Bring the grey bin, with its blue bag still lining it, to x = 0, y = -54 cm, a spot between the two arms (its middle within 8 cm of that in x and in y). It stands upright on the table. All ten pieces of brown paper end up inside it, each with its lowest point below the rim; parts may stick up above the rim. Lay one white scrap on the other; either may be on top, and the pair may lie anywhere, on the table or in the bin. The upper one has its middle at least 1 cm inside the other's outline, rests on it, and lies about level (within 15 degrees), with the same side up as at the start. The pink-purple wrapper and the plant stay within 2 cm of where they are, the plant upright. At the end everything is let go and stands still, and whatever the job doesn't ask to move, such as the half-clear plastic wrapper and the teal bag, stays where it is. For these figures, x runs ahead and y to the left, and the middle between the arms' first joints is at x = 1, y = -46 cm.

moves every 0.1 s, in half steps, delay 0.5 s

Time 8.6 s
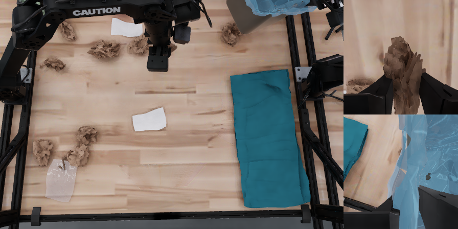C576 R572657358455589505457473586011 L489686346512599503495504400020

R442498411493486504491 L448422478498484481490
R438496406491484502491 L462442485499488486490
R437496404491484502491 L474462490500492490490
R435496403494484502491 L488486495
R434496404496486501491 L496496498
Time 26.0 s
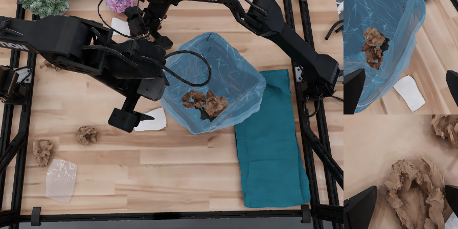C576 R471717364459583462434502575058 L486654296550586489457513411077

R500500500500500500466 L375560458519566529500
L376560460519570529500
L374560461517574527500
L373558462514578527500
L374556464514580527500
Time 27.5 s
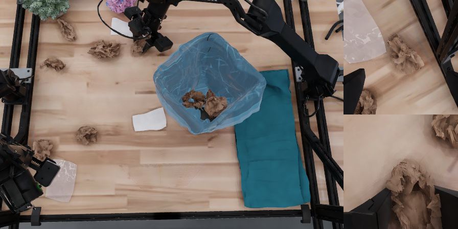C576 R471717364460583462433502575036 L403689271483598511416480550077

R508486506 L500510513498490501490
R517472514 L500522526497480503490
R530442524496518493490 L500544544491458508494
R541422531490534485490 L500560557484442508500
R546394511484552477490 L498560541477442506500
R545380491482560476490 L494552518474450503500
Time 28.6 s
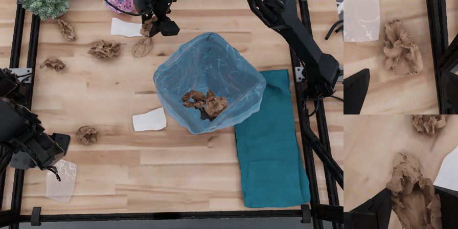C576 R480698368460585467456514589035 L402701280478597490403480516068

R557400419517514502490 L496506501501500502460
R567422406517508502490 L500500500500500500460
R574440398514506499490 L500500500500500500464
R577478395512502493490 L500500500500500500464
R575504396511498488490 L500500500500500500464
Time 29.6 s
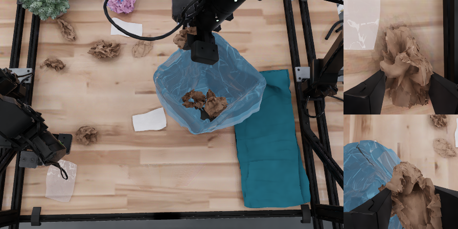C576 R508651327460592496496502600035 L400713279479596483402480509037

R508554488497508484490
R503522495498504494540
R502508499499500498540
R500502500500500500535
R500500500500500500515
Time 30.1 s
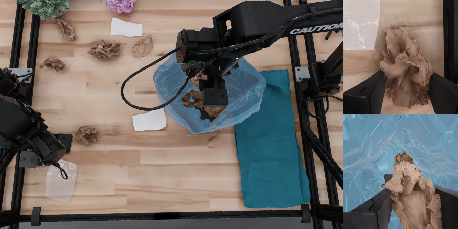C576 R517669316481598500499500600035 L400713279479596483402480509037

hold
hold
hold
hold
R497482503501502504500 L504482505
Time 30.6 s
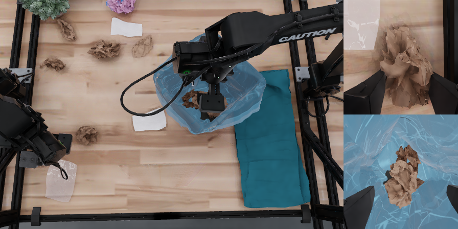C576 R518674315485599500502501600074 L400713279479596483402480509037

R494466502502506509500 L508464506
R487426513501512520500 L523428515500486497490
R484398521500516528500 L535402523499470493490
R473402540499518530500 L571396527499450486490
R467424551495516525500 L595404528499438483490
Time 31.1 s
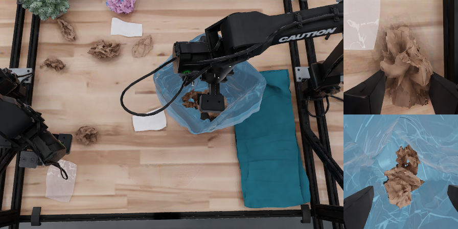C576 R517673315485599500502501600074 L400712279479596482402481509037

R450460575488514517500 L617412528497436477490
R436484592482514512500 L618416530497438477490
R428518604479508509500 L622420531495444478490
R426534608478504511500 L623420533494446477490
R432558603485488507500 L622422531492450475490
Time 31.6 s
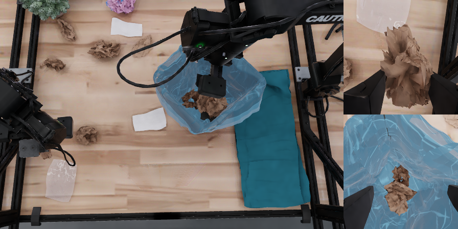C576 R513655320466594503513502599074 L411692283490597478402487485037

R437572599494476508500 L622420531492452475490
R443586588506458511500 L623422533490456475490
R447594583517446514500 L622422534488458473490
R461590563530434514500 L625426535490462472490
R474582547538428515500 L625428535488462473490
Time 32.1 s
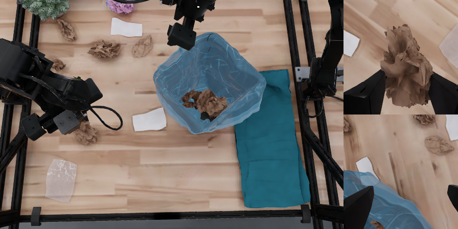C576 R497657345457590491520520596074 L442672290522595477421503439037

R484568531540432514500 L630438538488464473490
R489558525537440513500 L631448539487464475490
R493540514525458508500 L635480541486466480490
R496526508517472504500 L635506541487466485490
R500510503508488501500 L631542537487470490490
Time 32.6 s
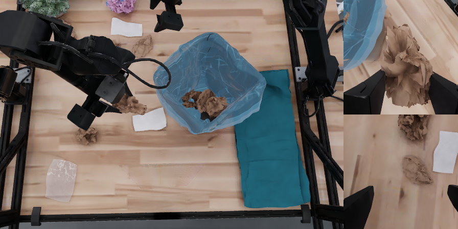C576 R485681366455587481469505595074 L477652298553583483453512413037

L626564530486472496490
L608574525487476497490
L596574522490480498490
L565556513495488497490
L540538508497494497490
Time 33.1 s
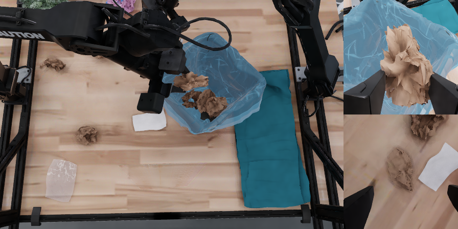C576 R483690370455588482439485578074 L511649308569572494483508402037

L517516504499496498534
L504506502500498500534
L498502501500500500529
L500502500500500500510
hold
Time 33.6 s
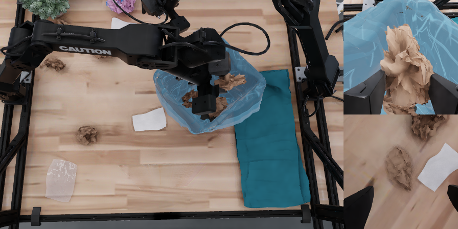C576 R483690370456588483439485578074 L531665312571570498497501400037

hold
L500504500
hold
hold
hold
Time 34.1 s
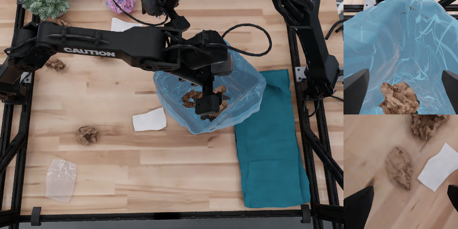C576 R483690370456588483439485578074 L532666312572570499498500400069

hold
R494516499497502497500 L490488500501500502500
R489534496496500493500 L479476499
R478570492494500484500 L448454494499496506500
R468600490492500478500 L421438490498492510500
R466602484493500482500 L394444484496488514500
R469588484498500491500 L379456483496486517500
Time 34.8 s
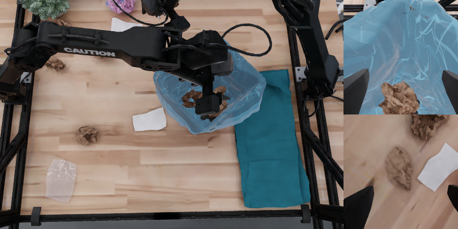C576 R483691370456588483439485578074 L531666312571570499498500400069

R477558488 L370484481499488521500
R484536493 L366496479501490523500
R495514497500502500460 L369520476498490525500
R498504501500502500460 L373538472496490527500
R500502500500500500460 L381558469491492530506
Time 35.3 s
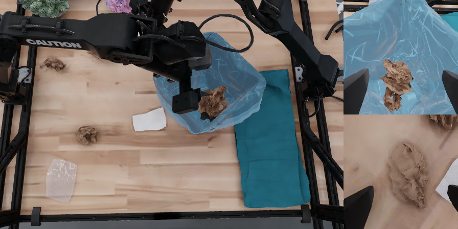C576 R476712366468592478438497578074 L511653310564577503505499400069

R500502500500500500460 L387570466488492533506
R500502500500500500466 L394580466488490536506
R500500500500500500466 L397584463488490536500
R500500500500500500466 L398586465491490536500
L398588465492490538500
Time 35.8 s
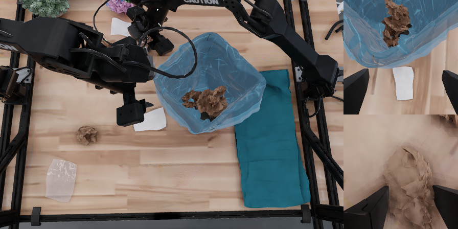C576 R474717365468592479439497579036 L478658303545589506513500401071

L408580467495490535500
L418570469498492533500
L444548479499494521500
L464532488499496514500
L486514496499498506500
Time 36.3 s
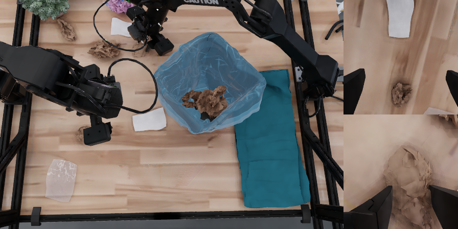C576 R474717365468592479439497579036 L454676296518598501522497403077

L496504498
hold
hold
hold
R505484503 L494518499501508502500
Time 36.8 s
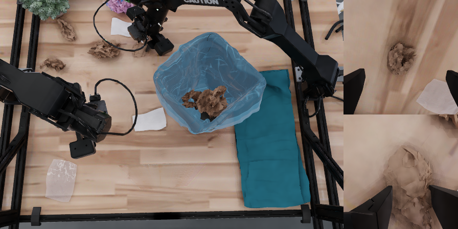C576 R474717365468592479439497579036 L438689290498600500528501404077

R514470507 L490536498501518502500
R524432514492518496490 L485576497501540502500
R535408518485536494490 L483606496500558500500
R537382503476556493490 L487610497500544500500
R538372489472566492490 L496596498499522498500
R537370467475560495490 L500566500
R537370457480550498490 L502542499
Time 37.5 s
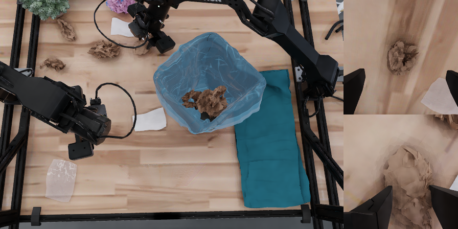C576 R476711367468592479441498580036 L437696290497600501516501401077

R540378441494528502490 L502516499500500500460
R543386433505514503490 L498506501501500502460
R550396422516500507490 L500500500500502500460
R556404414520494509490 L500500500500502500460
R565428402519488505490 L500500500500500500464
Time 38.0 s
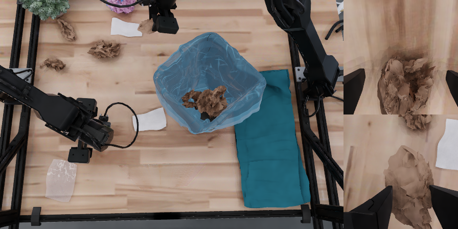C576 R485679363461590479487517598036 L434717290497600501494501400077

R571448395517486502490 L502500499500500500464
R574484395515486496490 L500500500500500500464
R572510396511488491490
R562548415508498481490
R550572432504508473490
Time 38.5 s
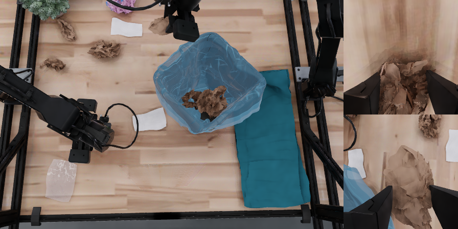C576 R496655345456589490489506599036 L434718290497600501494501400037

R534594456499522467490
R523602471496534467490
R513580487497530474490
R506552492497520484490
R502522499498508494529
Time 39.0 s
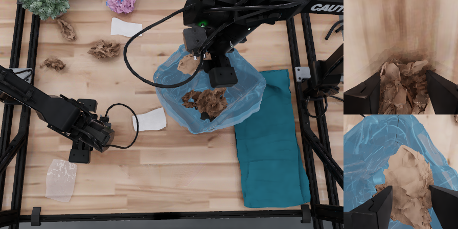C576 R514658319467594496481497598036 L434718290497600501494501400036

R500508500499504498529
R500500500500502500526
R500500500500500500508
hold
hold
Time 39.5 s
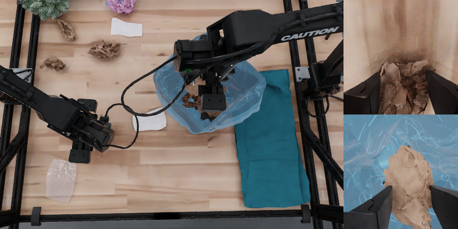C576 R518674315485599499501501600038 L434718290497600501494501400036

hold
hold
hold
R501484502500498503500 L500484500
R504468502501496507500 L500466500
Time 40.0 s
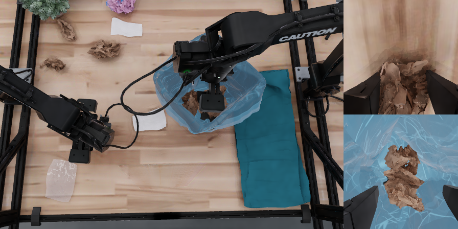C576 R518674315485599499502501600064 L434718290497600501494501400036

R519436505503492516500 L506428501498504494490
R533414509502490522500 L510400502497506490490
R560412510502488524500 L536386506495504478490
R581422511501488523500 L561386514493500472490
R604452510500490518500 L581388519493496467490
